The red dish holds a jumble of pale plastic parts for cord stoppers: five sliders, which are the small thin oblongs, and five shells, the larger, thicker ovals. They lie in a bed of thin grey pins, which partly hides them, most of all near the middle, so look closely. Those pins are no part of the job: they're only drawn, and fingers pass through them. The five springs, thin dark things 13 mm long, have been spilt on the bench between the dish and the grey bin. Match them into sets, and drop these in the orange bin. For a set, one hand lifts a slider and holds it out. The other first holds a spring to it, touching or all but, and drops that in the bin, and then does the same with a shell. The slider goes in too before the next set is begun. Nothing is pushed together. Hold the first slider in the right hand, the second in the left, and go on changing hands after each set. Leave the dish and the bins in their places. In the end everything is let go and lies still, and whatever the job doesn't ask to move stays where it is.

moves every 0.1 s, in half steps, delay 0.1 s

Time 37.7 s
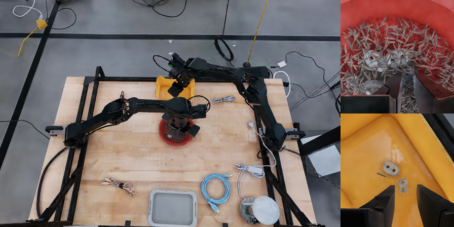C565 R508741398471594520557500582018 L511753346503600504585499447008

L496484498500502498493
L492462500500502496493
L476422499501514474493
L460392498505526450493
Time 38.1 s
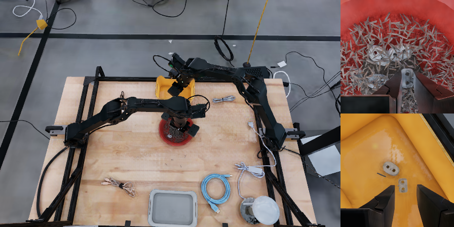C565 R508741398471594520557500582018 L509746345509600504583495444008

R500478494 L446390495512538431493
R499456486 L440398495516540421493
R503438440502484498500 L436406495523542415493
R507432400502472498500 L432414494529540415493
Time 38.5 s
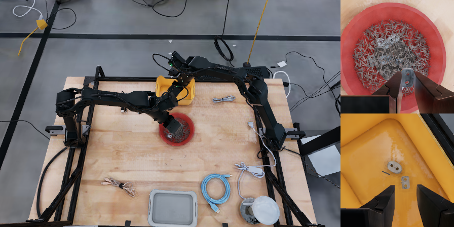C565 R508734394471594519555500584018 L498726344558581503553465423008

R509456372510446495500 L428420494538536416493
R511478366517428491500 L428418494543534414493
R513500369519412485500 L422420494546528416493
R511504370519408481500 L416422494548522418493
